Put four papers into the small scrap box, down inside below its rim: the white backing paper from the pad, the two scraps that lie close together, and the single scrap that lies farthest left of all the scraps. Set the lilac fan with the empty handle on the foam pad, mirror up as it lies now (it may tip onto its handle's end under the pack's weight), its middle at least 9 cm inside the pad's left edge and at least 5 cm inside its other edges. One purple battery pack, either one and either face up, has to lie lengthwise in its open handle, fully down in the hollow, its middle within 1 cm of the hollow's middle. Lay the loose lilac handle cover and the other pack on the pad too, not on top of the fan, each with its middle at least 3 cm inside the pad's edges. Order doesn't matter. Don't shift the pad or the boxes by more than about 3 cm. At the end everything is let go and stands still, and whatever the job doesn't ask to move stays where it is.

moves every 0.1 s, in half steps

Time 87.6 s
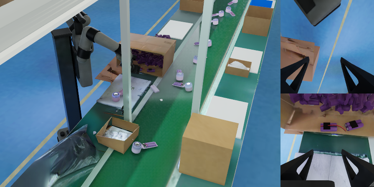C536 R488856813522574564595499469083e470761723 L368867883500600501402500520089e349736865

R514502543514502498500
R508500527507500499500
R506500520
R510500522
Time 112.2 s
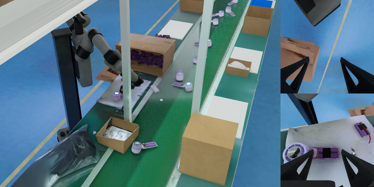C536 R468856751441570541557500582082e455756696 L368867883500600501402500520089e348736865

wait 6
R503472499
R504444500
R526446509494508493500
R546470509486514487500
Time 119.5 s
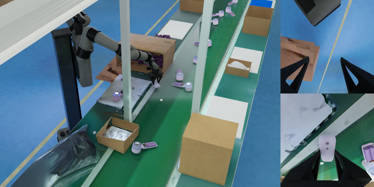C536 R530858770505600494590498544039e471759723 L368867883500600501402500520089e348736865

R494502493
R497500497
hold
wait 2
R476498514500490500500
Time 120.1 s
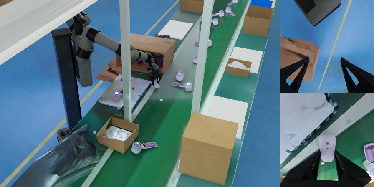C536 R529859770504600494589499545039e471759722 L368867883500600501402500520089e348736865

R455498528500480500500
R445496539500472500500
R456490540502472496500
R462486538502474495500
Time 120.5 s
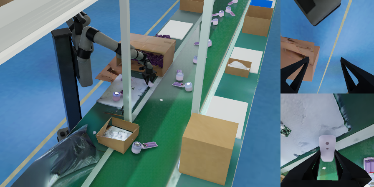C536 R516860776503600494581502558039e470757722 L368867883500600501402500520089e348736865

R457490538502474496500
R455492537502474496500
R455492542502472496500
R474492530502482496500
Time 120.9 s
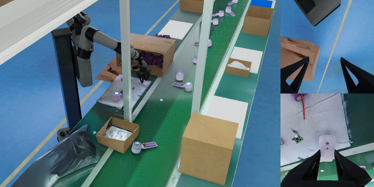C536 R506860781504600494571502570039e470755722 L368867883500600501402500520089e348736865

R479494528502484496500
R478494530502482495500
R473496532502482496500
R482502527502486496500
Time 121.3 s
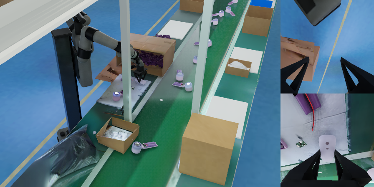C536 R501861785505600494565501576039e470755723 L368867883500600501402500520089e348736865

R490506522502488496500
R492508518501490498500
R496508514501494498500
R500510511
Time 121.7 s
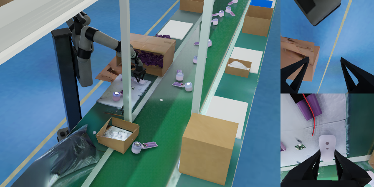C536 R499862787505600494562501579039e470756725 L368867883500600501402500520089e348736865

R501510507
R506510507
R508510506
R507510505
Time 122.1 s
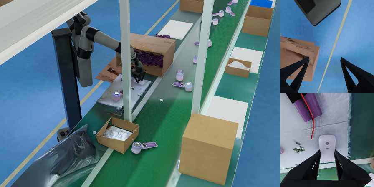C536 R499865787505600494562501579039e471758725 L368867883500600501402500520089e348736865

R506504507
R506500507
R508496508
R508496508
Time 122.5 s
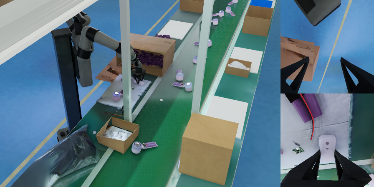C536 R499866787505600494561501579039e471758725 L368867883500600501402500520089e348736865

R508496508
R504496506
R503496503
R504496502
R502496501
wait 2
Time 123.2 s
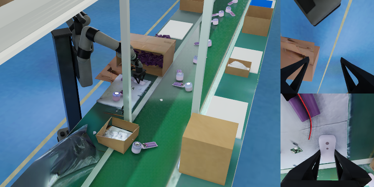C536 R500866787506600495561500579039e471758726 L368867883500600501402500520089e348736865

R499498502502500501518
R500498500502500501518
R500498500500500500512
hold
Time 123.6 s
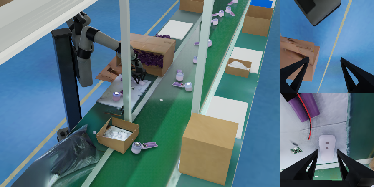C536 R500866788506600495561500580055e471758725 L368867883500600501402500520089e348736865

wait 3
R502472496
R503446493
R519450476503508499500
R535470454502514501500
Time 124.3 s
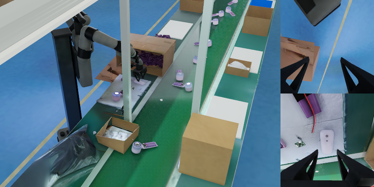C536 R501859786507600496561499579055e469754723 L368867883500600501402500520089e348736865

R539490441501518503500
R546492440501520503500
R546494440504520502496
R545498439503518503500
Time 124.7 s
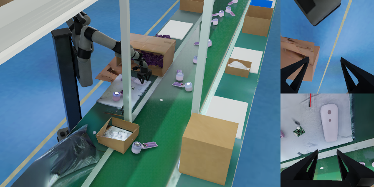C536 R510858774505600496570499571053e467753717 L368867883500600501402500520089e348736865

R543498438503518503495
R546496441504520502500
R544494441504520502500
R545496439501520503500
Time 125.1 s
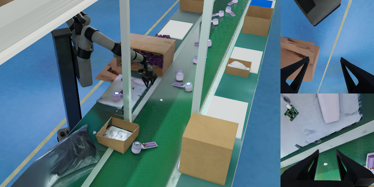C536 R519858763504600497578499563050e466753714 L368867883500600501402500520089e348736865

R545496439501518503500
R542496440503518503500
R539498441503520503495
R540498439503520503495
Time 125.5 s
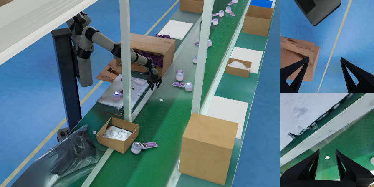C536 R528858752503600498585499553046e465754712 L368867883500600501402500520089e348736865

R538498444503516503495
R532496453503514503500
R523498462501512503500
R512498479502508501500
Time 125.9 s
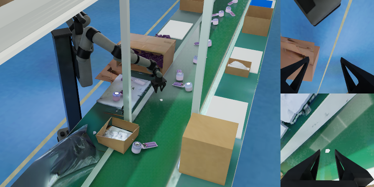C536 R534858743502600498589499546043e466756711 L368867883500600501402500520089e348736865

R509498484502506501500
R513496486504506502500
R515494480502508501500
R510496487501506503500
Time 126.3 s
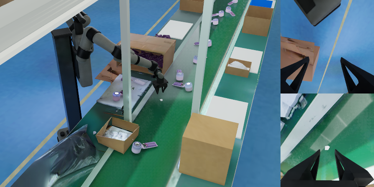C536 R537857739502600499590499543043e466757711 L368867883500600501402500520089e348736865

R506498492503504503500
R506498492504504502500e499506493
R505498493502504501500
R503498488
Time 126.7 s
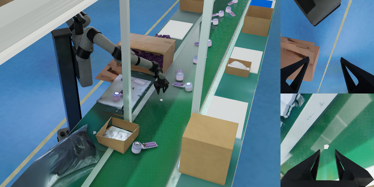C536 R538857739501600501591498541043e466758711 L368867883500600501402500520089e348736865

R504498486499504502500
R507494490
R505494493
hold
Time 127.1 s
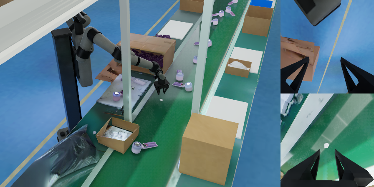C536 R539857737501600500592499540043e466758711 L368867883500600501402500520089e348736865

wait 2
R501520494502504501495
R500544489501508503495
R497558488501506503500
R496556505
